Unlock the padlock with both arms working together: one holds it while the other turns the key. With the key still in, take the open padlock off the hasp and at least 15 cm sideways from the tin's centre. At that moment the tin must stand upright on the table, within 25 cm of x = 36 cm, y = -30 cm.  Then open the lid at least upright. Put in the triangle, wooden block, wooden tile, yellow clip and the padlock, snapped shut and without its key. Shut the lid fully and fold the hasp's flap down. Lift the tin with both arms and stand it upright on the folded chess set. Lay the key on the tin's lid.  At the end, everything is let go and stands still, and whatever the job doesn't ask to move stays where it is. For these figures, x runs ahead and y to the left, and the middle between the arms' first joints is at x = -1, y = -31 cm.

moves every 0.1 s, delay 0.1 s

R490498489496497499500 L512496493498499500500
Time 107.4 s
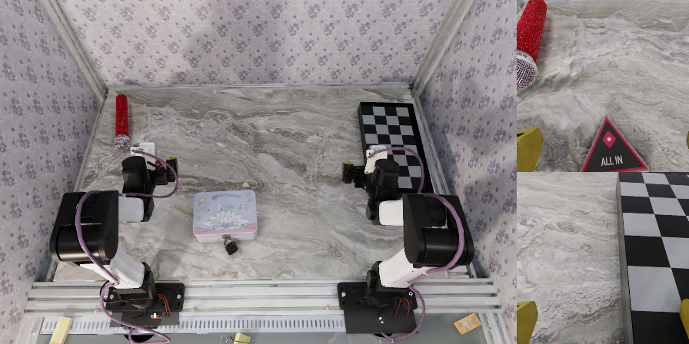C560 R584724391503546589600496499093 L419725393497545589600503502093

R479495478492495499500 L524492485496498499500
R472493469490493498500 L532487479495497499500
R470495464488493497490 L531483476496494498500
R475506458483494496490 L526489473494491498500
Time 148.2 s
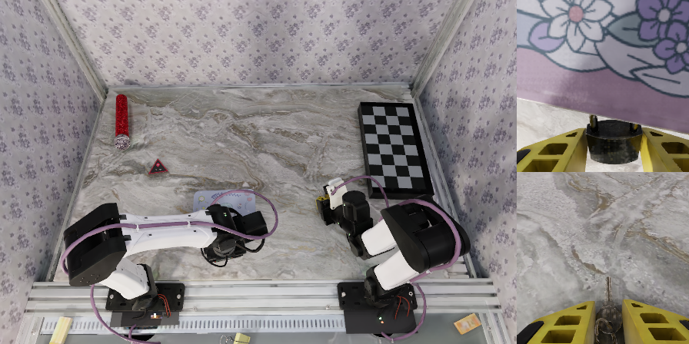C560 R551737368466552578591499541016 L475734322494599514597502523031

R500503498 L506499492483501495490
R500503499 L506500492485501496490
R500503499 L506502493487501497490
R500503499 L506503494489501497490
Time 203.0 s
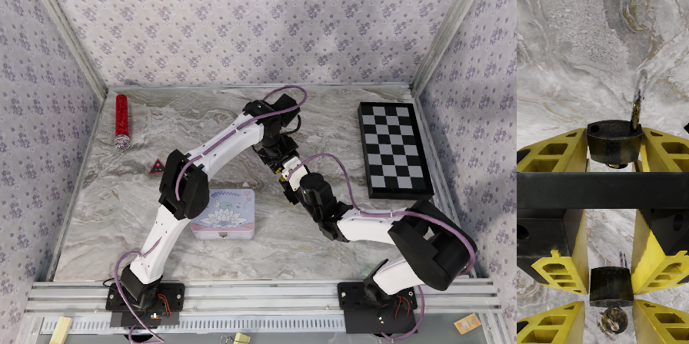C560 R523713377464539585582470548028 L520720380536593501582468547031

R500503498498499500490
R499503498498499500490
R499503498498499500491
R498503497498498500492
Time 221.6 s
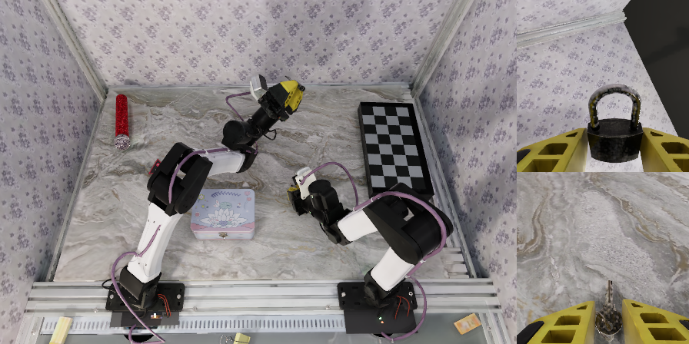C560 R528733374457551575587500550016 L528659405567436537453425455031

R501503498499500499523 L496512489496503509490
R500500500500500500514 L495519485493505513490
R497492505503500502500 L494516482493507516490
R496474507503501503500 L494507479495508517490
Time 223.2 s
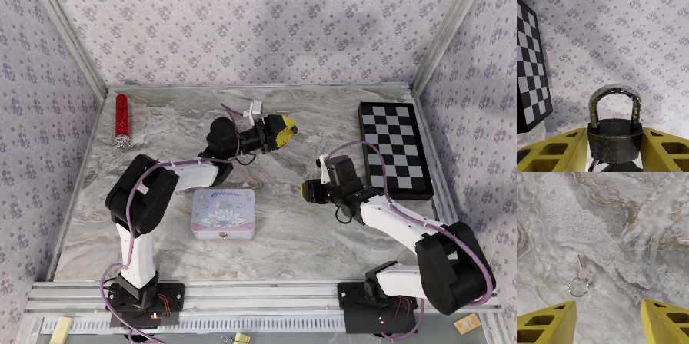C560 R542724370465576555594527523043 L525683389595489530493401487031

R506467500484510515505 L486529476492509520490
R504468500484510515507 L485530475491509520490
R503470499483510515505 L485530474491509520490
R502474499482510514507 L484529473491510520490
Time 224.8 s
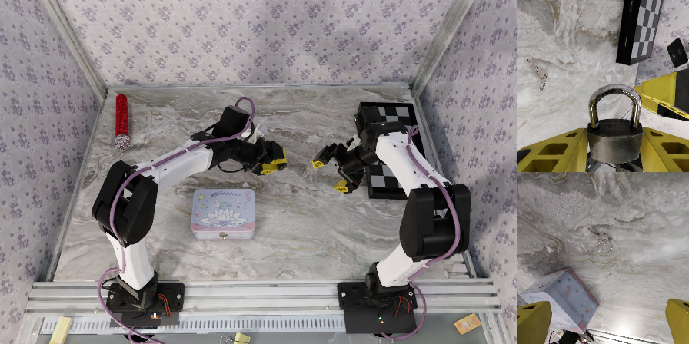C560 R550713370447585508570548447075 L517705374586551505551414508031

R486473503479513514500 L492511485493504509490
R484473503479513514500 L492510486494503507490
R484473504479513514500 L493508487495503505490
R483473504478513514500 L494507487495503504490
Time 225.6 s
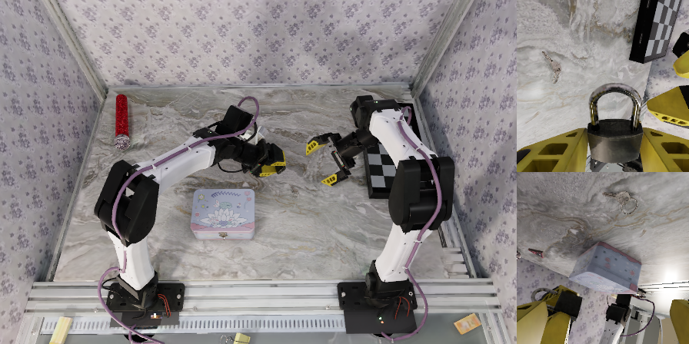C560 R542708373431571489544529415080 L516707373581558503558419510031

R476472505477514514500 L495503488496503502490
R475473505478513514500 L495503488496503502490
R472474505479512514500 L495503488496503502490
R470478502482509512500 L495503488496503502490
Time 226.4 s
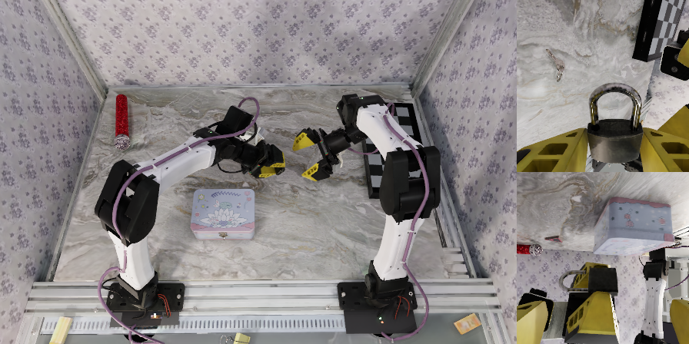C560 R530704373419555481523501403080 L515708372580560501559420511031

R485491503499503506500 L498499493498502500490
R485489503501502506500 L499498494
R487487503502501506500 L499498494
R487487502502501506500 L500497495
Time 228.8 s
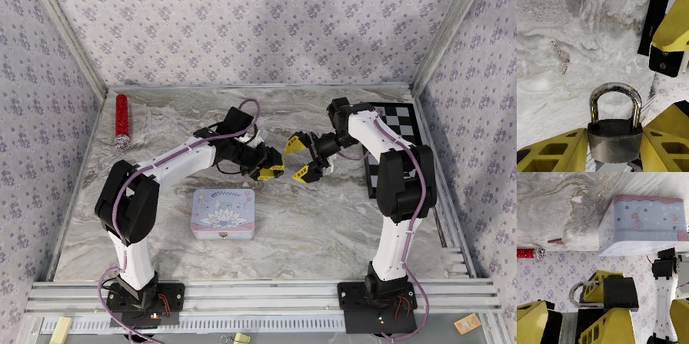C560 R525708374417553482520497402080 L515709370579561499560421512031

R494480500503500505500 L500497498
R494480500504500506500 L500497498
R494480500504499506500 L500496498
R494480500504499506500 L500497498
R494480500504499506500 L500497498
R494480500504499506500 L500497499
R494480500504499505500 L500497499
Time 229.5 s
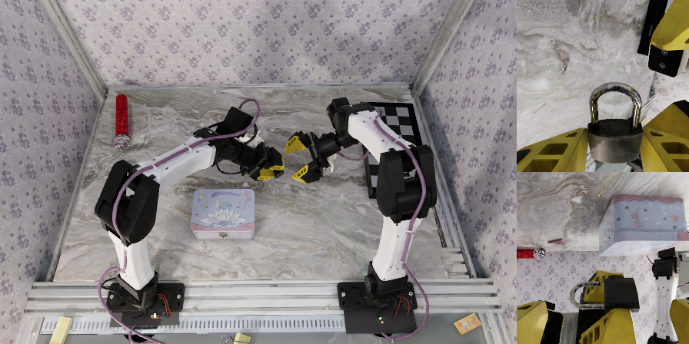C560 R525708374417553482520496402080 L515709370580561499560421512031

R495482501504499505500 L500497499
R496483501504500504500 L500497499
R497484501504500503500 L500497499
R498485502504500503500 L500497499
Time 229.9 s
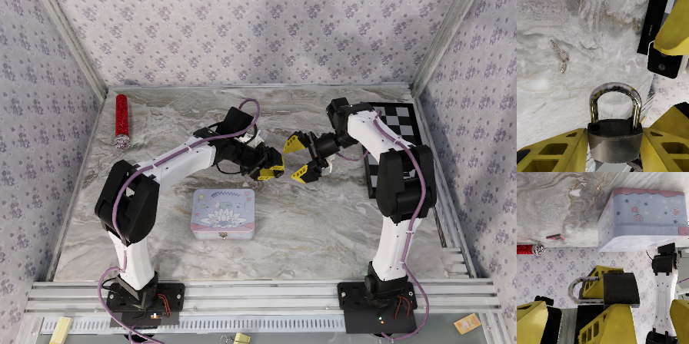C560 R524708373416551481520496402080 L515709370580560498560421512031

R498485502504500502500 L500497499
R493490500504500502500 L499498499
R487494499504500503500 L499498499
R484498498504500503495 L499498500
R485500498504500503495 L499498500
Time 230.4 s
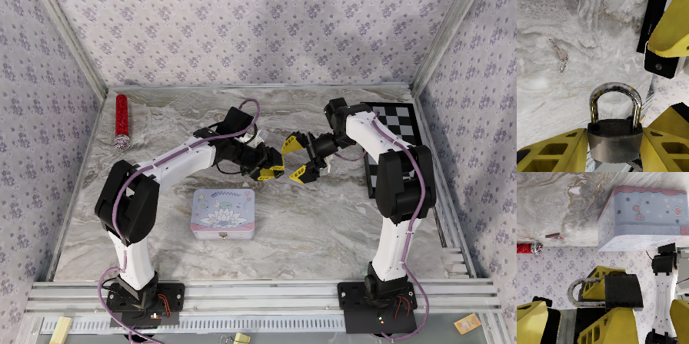C560 R522708373416550481521497402079 L515709370580560498560421512031

R487498501504501503500 L499498500
R492494504504502502500 L499498500
R492492503504502503500 L499498500
R493493503504501503500 L499498500
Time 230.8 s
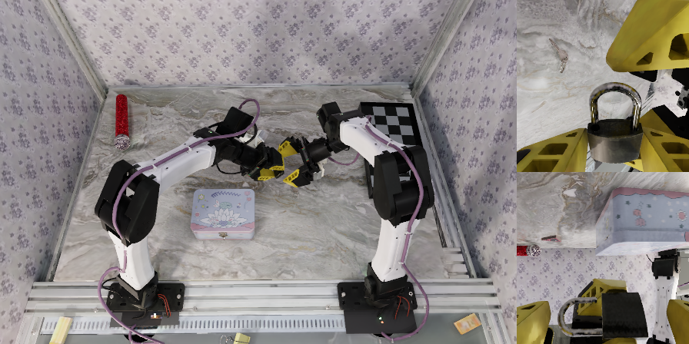C560 R519711372416550480521497402076 L515709370580560498560421512031

R492494501504501502500
R491495501503501502500
R491495500503501502500
R494493501503501502500
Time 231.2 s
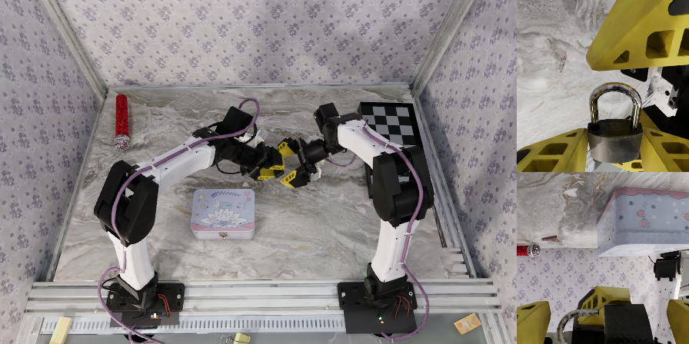C560 R517712372415550481521498402076 L515708370580560498560421511031

R496491502504501502500
R498490503504501502500
R498490502504501502500
R499490502503500502500
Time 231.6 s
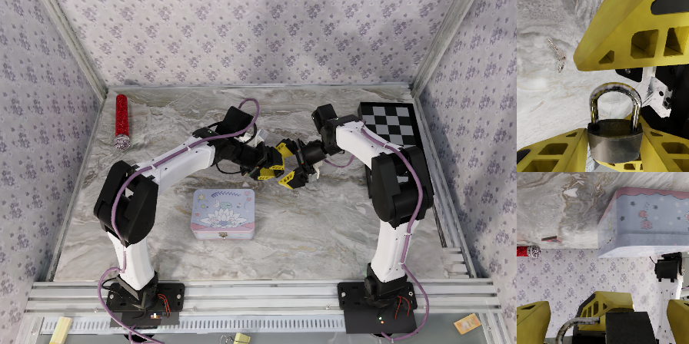C560 R516713372415550481520498402076 L515708370580560498560420511031

R499490501503500502500
R499490501503500502500
R499490501503500502500
R499490501503500502500
R499490501503500502500
R499490501503500502500
R499490501503500502500
R499492501503500502500
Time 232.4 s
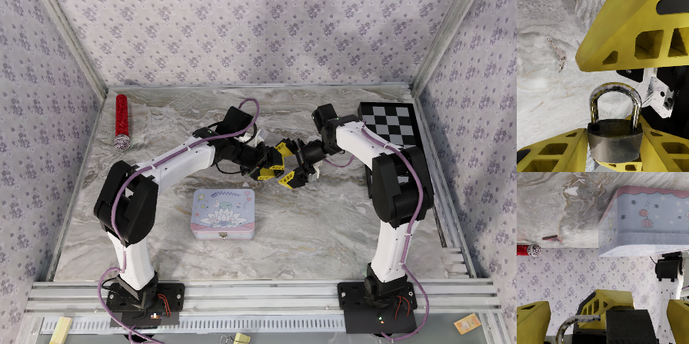C560 R516713372415550482520498402076 L515708370580560498560420511031

R499495502
R499499502
hold
hold
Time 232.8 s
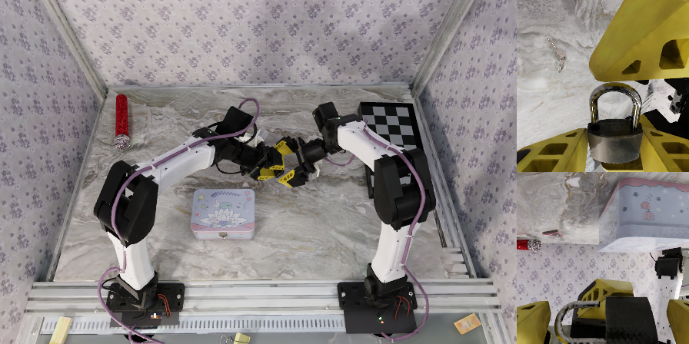C560 R515710372414549482520500402076 L515708370580560498560420511031

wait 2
R500501501500500500467
R500501501500500500467
R500501500499500500483
R500501501499501499493
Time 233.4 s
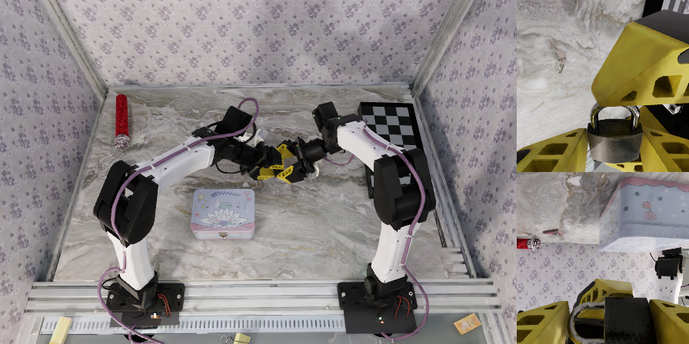C560 R515710372414549483521501402051 L515708370580560499559420511031

R501501501499501500493 L501502499
R501501501499501500493
hold
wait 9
R500500500499500499519
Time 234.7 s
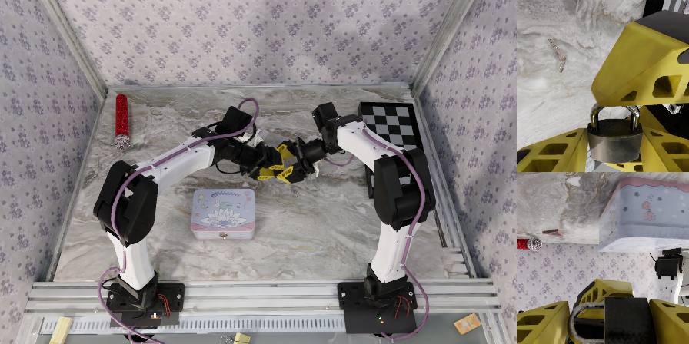C560 R515710372414548483521501402051 L514708370580560498559420511031

R500500500499500499519
R500500501501500500512
L498499504
L497499505
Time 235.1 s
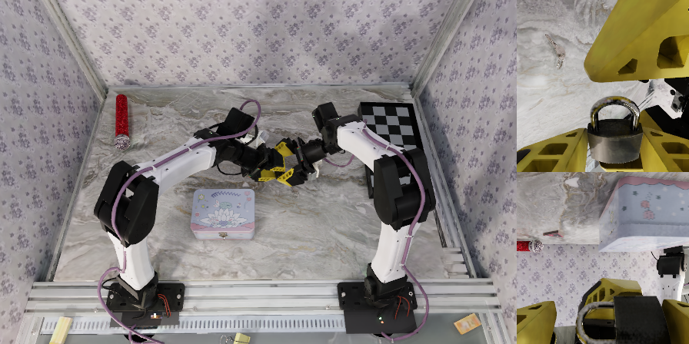C560 R515710371414548482519498402068 L515708369580560497560421511031

R500500500503498500500 L497499504
R500500500503498500500 L497499504
R500500500503498500500 L497499504
R511494503504498500500 L497499504
R522488505505498499500 L497499504
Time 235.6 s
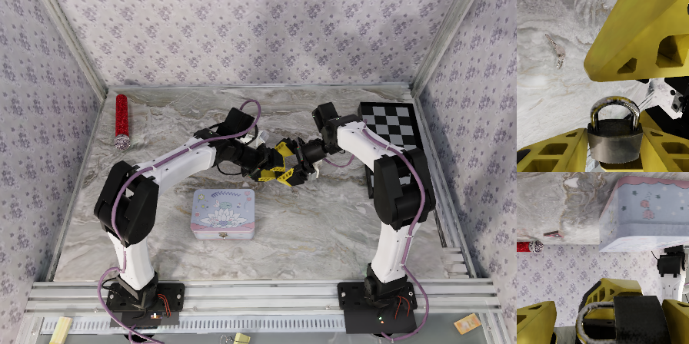C560 R515710371414548482519498402068 L515708369580560497560421511031

R526484503506497497500 L498499503
R526484500508496495500 L499500502
R515491491511494491500 L486501500507503499490
R508497486514493487500 L473502499514506499490
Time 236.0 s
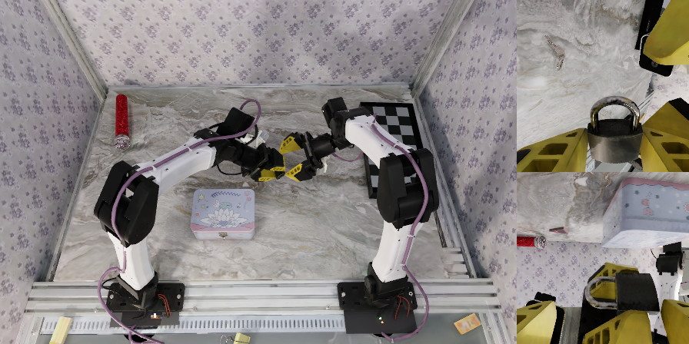C560 R521707373415550484519502402068 L515709369580560497560421511031

R500500482518492483500 L462501498520509498490
R495506479520491481500 L461493501526512496490
R492512479521491479500 L464489500530514495490
R493515485522492479500 L467490498531516495490
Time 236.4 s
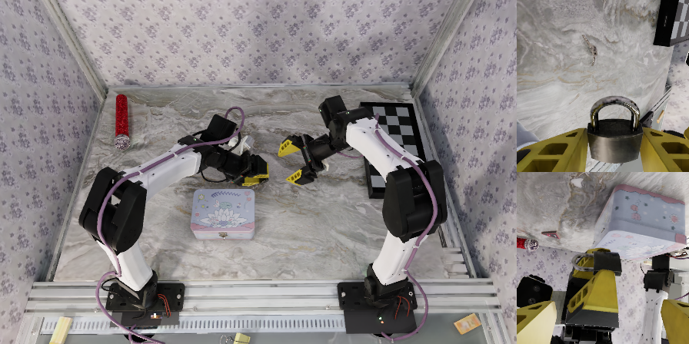C560 R520703367422561487527514405068 L503712367578562501562422498031

R494515491524493479500 L468491495530517495490
R494514493525494479500 L468492495530517495490
R494514494525495479493 L468492493530517494490
R494512496526495479493 L469492491530517494490
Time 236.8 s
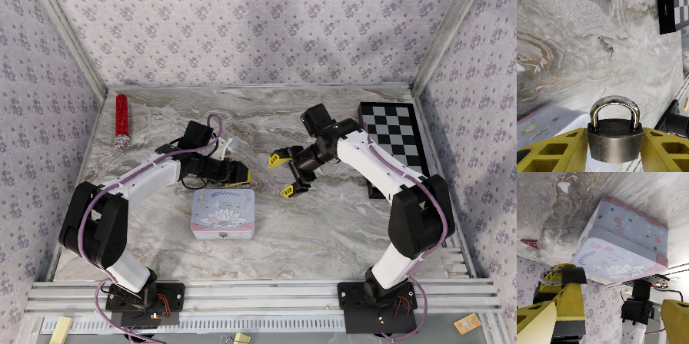C560 R515705360434575492540525412067 L490712366579560506560425472031

R494511498526496479493 L471492490531517494490
R494511499527496479500 L472492489531518495490
R495510500527497479495 L472492487531518495490
R495509501528497480500 L472493486530518495490
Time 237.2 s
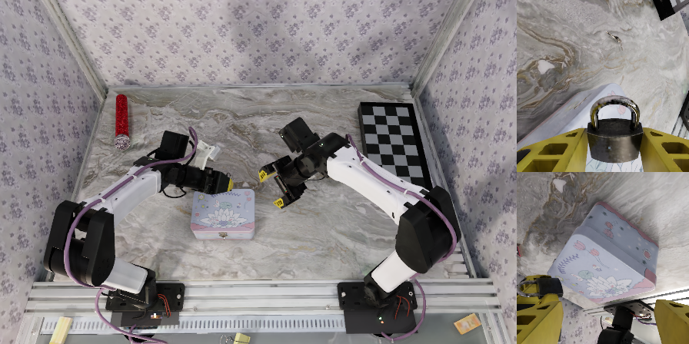C560 R510707354447585502552534422058 L479712363581557512553434447031

R495507503528497480500 L473495482528518496490
R495505503529497480500 L474496479527518496490
R495504504529497481494 L475497475526518496490
R495503504530498481494 L475497473526518496490
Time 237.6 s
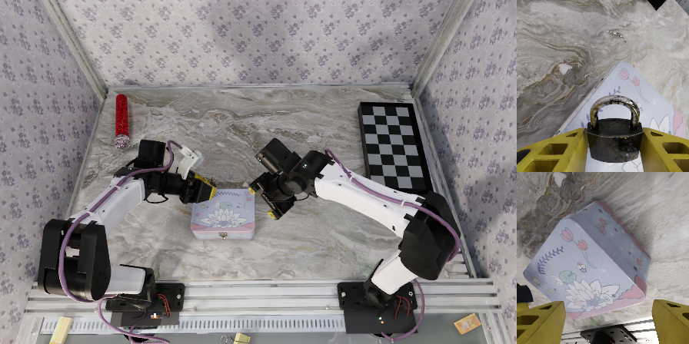C560 R505709348461591515565539434055 L469712360583552517545451425031

R496503505530498481494 L476498471525519495490
R495502505530498481500 L478499470525519495490
R494503506530498480495 L479503467525519495490
R494505507530498479500 L481506465524519494490
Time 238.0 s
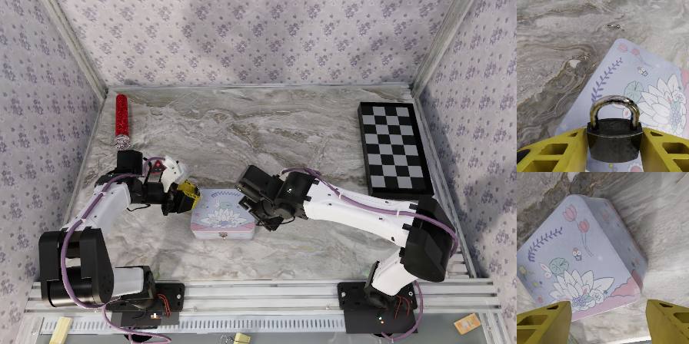C560 R502708343470591530574542447048 L460712356585549519536471412031

R492505507530498479500 L486507466520517493490
R491500506530497480500 L490507469517515492490
R491496506531497480500 L497503474513512492490
R491495504531497480500 L500499479509509492490
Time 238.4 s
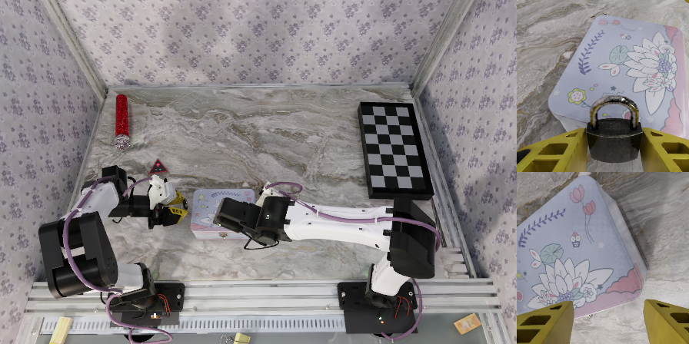C560 R497711338481587546583539461045 L452716349587546517523493403031

R493496503531497478500 L504495485504506492490
R495497502531496477500 L505493488500503491490
R495497502531496477500 L506492491497500491490
R496497501532495477500 L505492492495499491490
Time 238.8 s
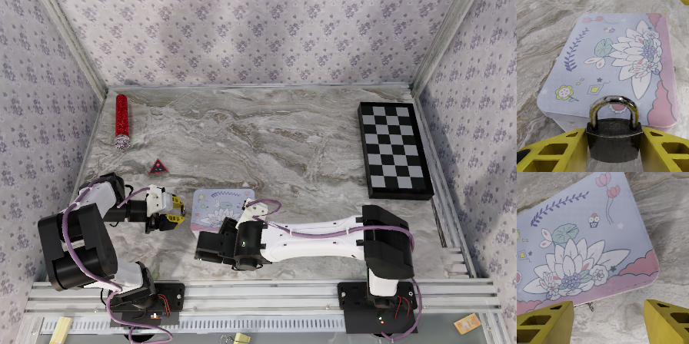C560 R490712332489576564591533476045 L451717346588545515514506401031

R495500500532495477500 L506492492493498491490
R494504499532494477500 L505492493493498491490
R494510499532494477500 L506493493493498491490
R495513501530494479500 L506492493493498491490
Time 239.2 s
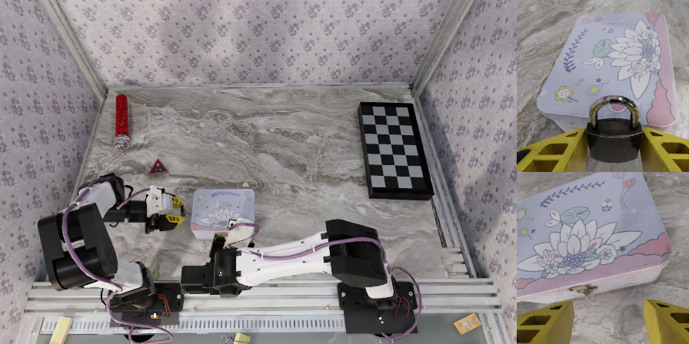C560 R486715327495565576596524485045 L451717346588545515513507401031

R496510502527494481500 L505492493493498491490
R496506504524495484500 L505492493493498491490
R496501505522495487500 L506492493492498491490
R497500505520495487500 L506493493492498491490
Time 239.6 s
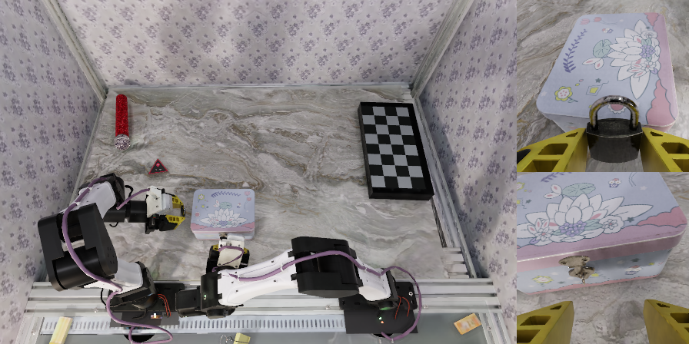C560 R484724324500553585599513491045 L451717346588545515513507401031

R499499505518495487500 L505492493492497491490
R498498504517495488500 L505493493492497491490
R499495505515495488500 L505493493492498491490
R498496505515494488500 L506492493492498491490
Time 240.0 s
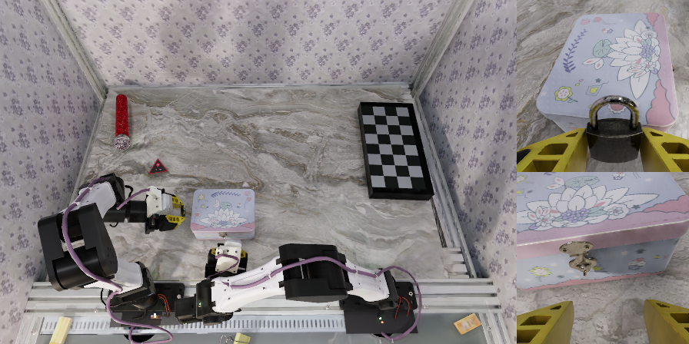C560 R482727323502546589599510493045 L451717346588545515513507401031

R498497505515494488500 L506492493492498491490
R498499504515494487500 L505492493492497491490
R498499503514494488500 L505492494492497491490
R499496504513494488500 L505492493492497491490
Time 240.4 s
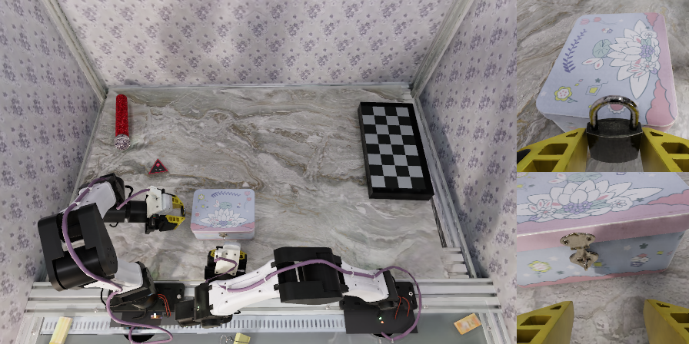C560 R482729323502544590599509494045 L451717346588545515513507401031

R499492505513495489500 L505493493492497491490
R499492506513495489500 L505492493492497491490
R499492506512495489500 L506492493492498491490
R501493506512495489500 L506492494492498491490
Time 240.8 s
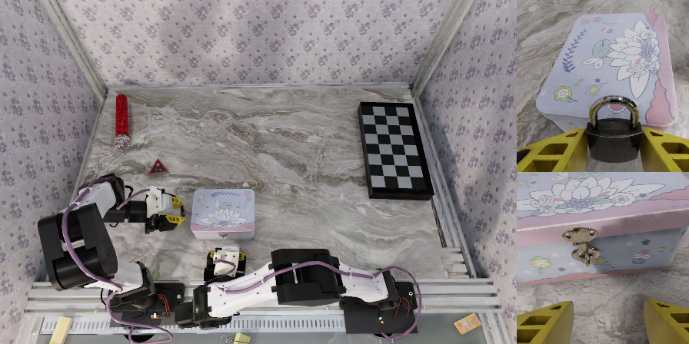C560 R481729322502543590599509494045 L451717346588545515513507401031

R501493506512495489500 L505492494492498491490
R501493506512495489500 L505492494492497491490
R501493505512494488500 L505492494492498491490
R501493506512494488500 L505492494492498491490
R501493506512494488500 L505492494492497491490
R501493506512494488500 L505492494493497491490
R501493506512495488500 L505492494493497491490
R501493506512495488500 L505492494493497491490
R500493505511495489500 L505492494493497491490
R499492504510495491500 L505492494493497491490
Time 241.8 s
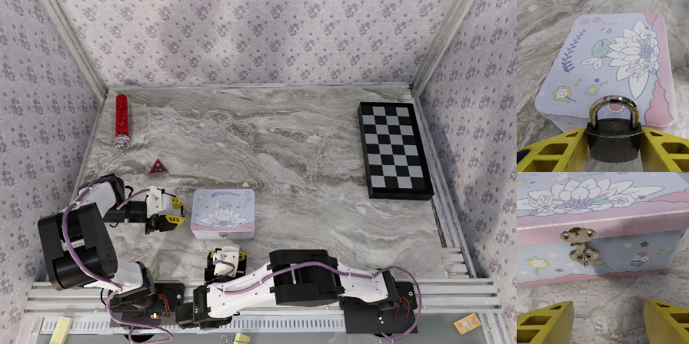C560 R482729323503541591600507494045 L451717345588544514513507401031

R498491504510495492500 L505493494493498492490
R498491504509495492500 L504495495494499494490
R498492504509495492500 L503497497496500496490
R498492504509495492500 L502498498497500498490
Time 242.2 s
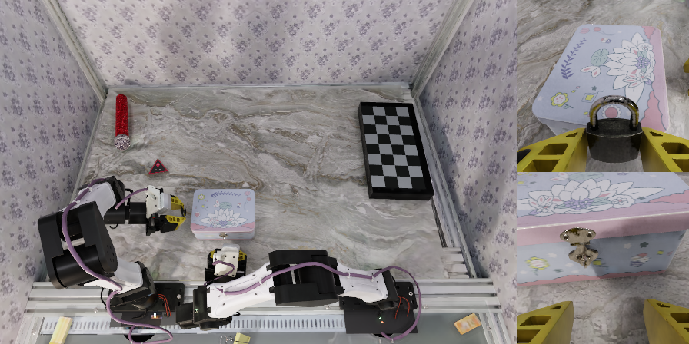C560 R482729323503541591600506494045 L452715345591540514515502401031

R498492504509495492500 L501499498
R498492504509495492500 L501499498
R498492504509495492500 L501499498
R498492504509495493500 L501499498
R499493503508496493500 L501499498
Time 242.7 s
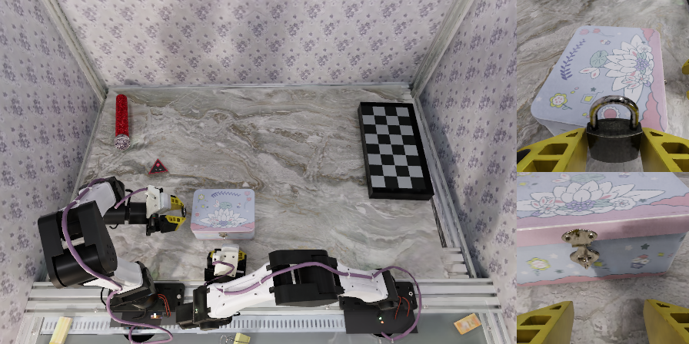C560 R482729323502540592600506495045 L452715344591539514515501401031

R499494503507497495500
R499494503506498496500
R499495502505498497500
R498495502505498497500
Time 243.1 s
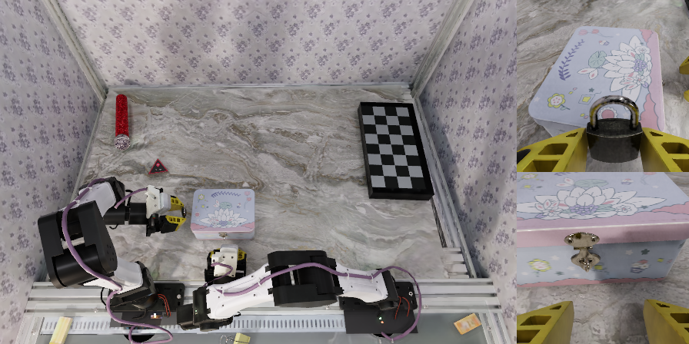C560 R482728323502537593600502497045 L452715344591539514515500401031

R499495502505498497500
R499495502505498497500
R499496502505498497500
R495495509505498498494
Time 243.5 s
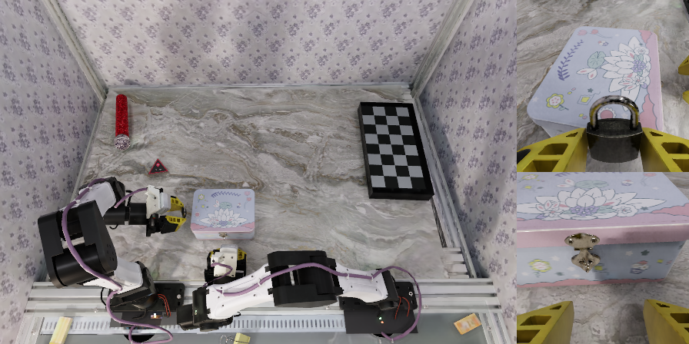C560 R482728323502537593600502497045 L452715344591539514515499401031

R492495515505497498494
R492495514505497498500
R491496517504498500500
R492495519504498501500
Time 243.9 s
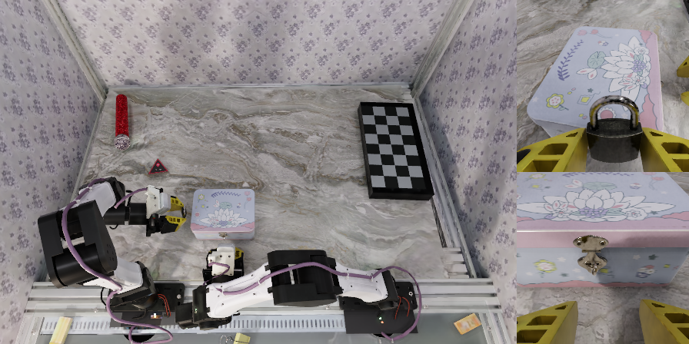C560 R480728324501536593600498500039 L452715344591539513515499401031

R493495519505498502500
R494493517505499503500
R492490515505499504500
R492488515504499505500
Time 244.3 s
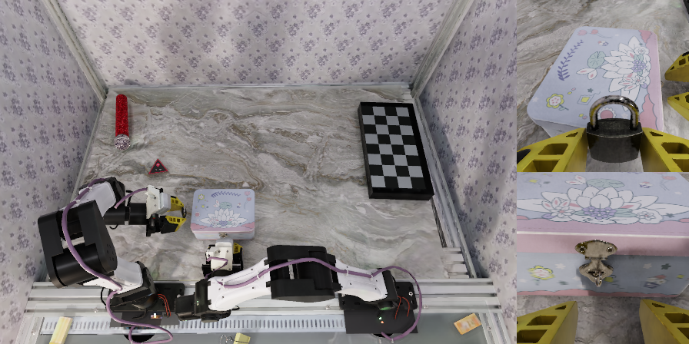C560 R479730328501536593600496501039 L452715344591539513515499401031

R493489516504499505494
R495488517504499505494
R494485514504500506500
R493482511505500507500
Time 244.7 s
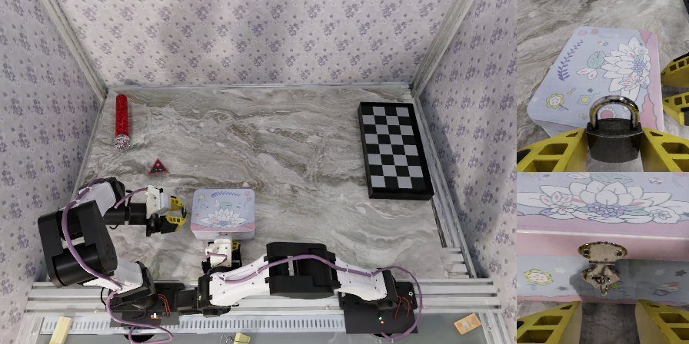C560 R479732330500536593600494502034 L452715344591539513515499401031

R493480508505500507500
R494480507505500507500
R495480507504500507500
R495481507504500507500
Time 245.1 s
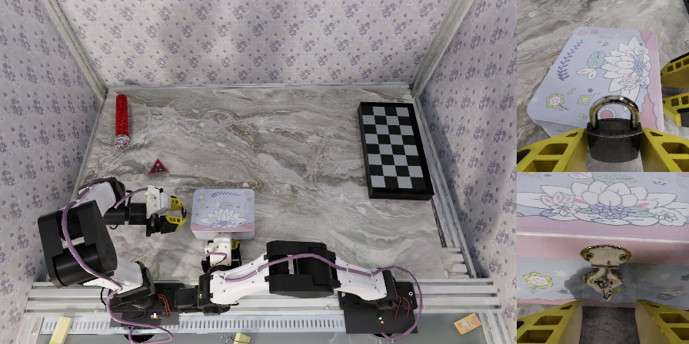C560 R479732331500536593600494502034 L452715344591539513515499401031

R495481507504501507500
R496481507504501507500
R497481507504501507500
R497481507504501507500
R497481507504501507500
R497481507504501507500
R497481507504501507500
R497481507504501507500
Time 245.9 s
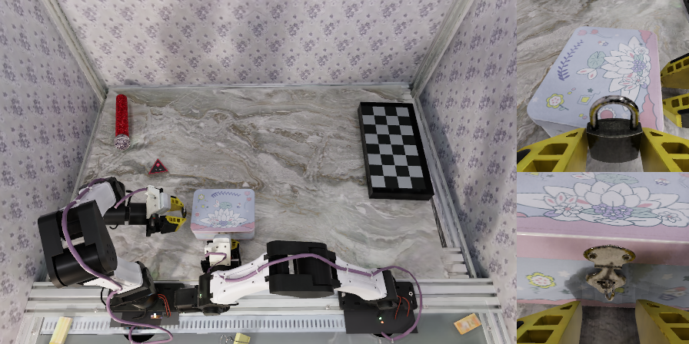C560 R478732331500536593600494503034 L452715344591539513515499401031

R497483506504501506500
R498489505503501504500
R499496503
hold
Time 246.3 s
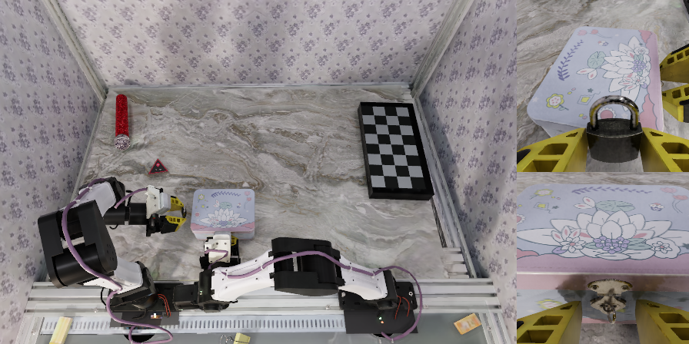C560 R478727332499533594600498502034 L452715344591539513515499401031

hold
hold
R499500501501500502495
R499500501500500501495
R500501500500500501490
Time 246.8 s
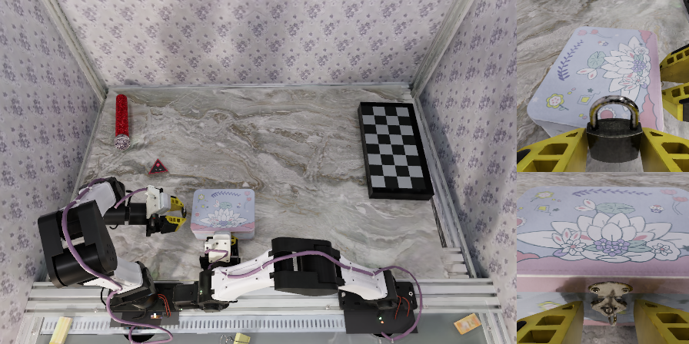C560 R477727332498532595600499502030 L452715344591539513515499401031

R500501500500500500490
R501501500500500500490
R501501500500500500490
R501501500500500500495
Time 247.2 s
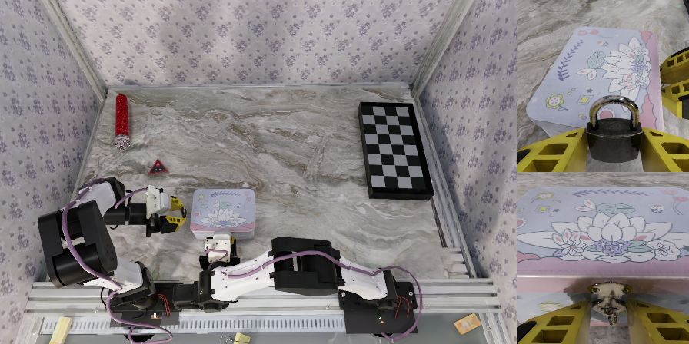C560 R477727332498532595600500502023 L452715344591539513515499401031

R501501500500500500495
R501501500500500500495
R501501500500500500505
hold
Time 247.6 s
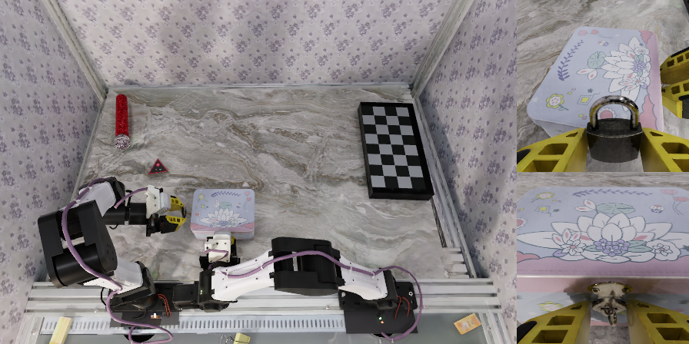C560 R477727333498532595600500502022 L452715344591539514515499401031

hold
hold
R500504498491500499500
R500508496484499498500
R500507494479499498500
